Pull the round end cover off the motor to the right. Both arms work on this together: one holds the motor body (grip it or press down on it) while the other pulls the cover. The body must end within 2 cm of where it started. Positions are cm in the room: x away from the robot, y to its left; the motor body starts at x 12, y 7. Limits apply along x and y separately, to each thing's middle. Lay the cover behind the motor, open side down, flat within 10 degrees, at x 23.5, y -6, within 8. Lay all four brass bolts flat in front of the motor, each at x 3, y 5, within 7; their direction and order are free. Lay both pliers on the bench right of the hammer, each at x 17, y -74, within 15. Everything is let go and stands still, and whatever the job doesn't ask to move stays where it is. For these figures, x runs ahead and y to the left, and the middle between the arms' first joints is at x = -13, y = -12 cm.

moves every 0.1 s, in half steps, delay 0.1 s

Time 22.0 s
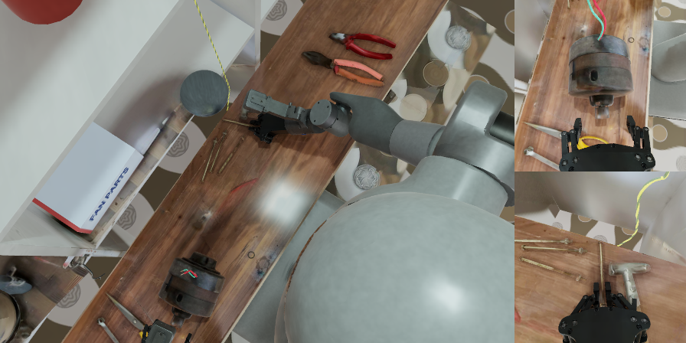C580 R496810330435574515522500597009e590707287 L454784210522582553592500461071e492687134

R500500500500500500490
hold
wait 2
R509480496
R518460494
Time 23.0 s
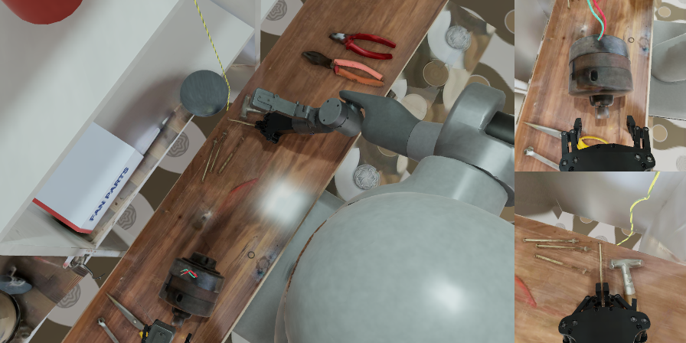C580 R500801328435574515522500598003e598704285 L454784210522582553592500461071e492687134

R504500501
R503500503
R503500503
R503500503
R503500503
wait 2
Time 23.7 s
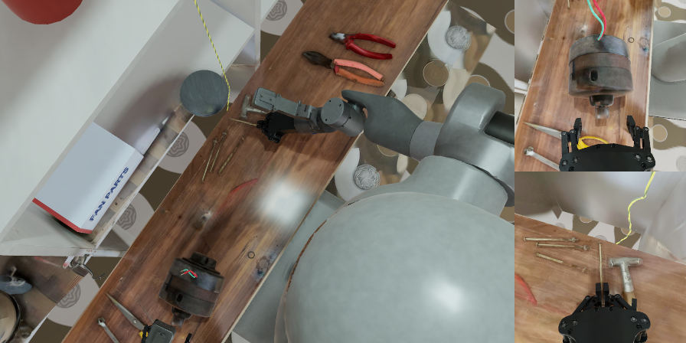C580 R501801328435574515522500597003e600704284 L454784210522582553592500461071e492687134

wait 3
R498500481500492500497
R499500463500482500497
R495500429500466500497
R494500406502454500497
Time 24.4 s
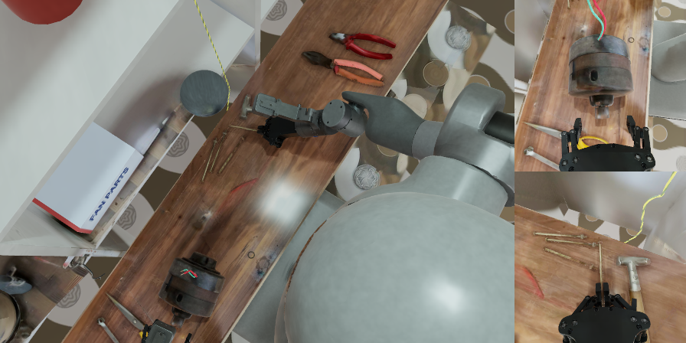C580 R501801323434574509513500599003e601703286 L454784210522582553592500461071e492687134

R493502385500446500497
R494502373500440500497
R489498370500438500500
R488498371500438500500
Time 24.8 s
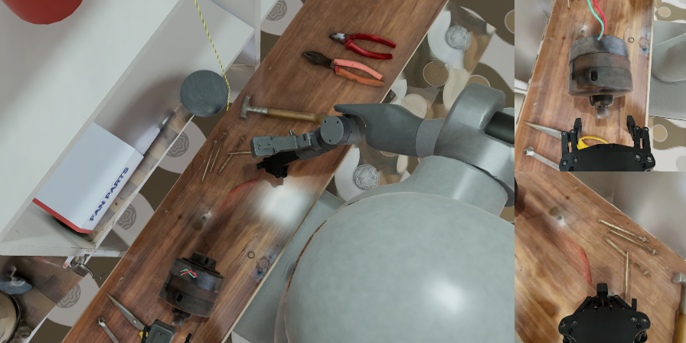C580 R500802295437575478468501595000e602701291 L454784210522582553592500461071e492687134

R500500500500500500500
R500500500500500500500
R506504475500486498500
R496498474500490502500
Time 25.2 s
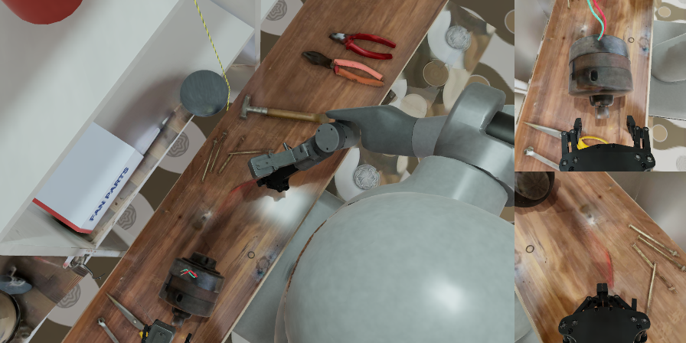C580 R501802288441575471457501591000e602701294 L454784210522582553592500461071e492687134

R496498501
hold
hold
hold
